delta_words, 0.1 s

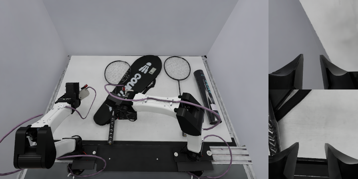R -45 768 339, -4 92 38, 100 1 7, 46. L -428 745 432, -54 65 54, 46 76 -46, 32. Camera 854, -1 82 57, 100 1 0

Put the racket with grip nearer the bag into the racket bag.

R left 34 up 4 near 6 cw 2 tipright 2 open 1 L right 0 open 1
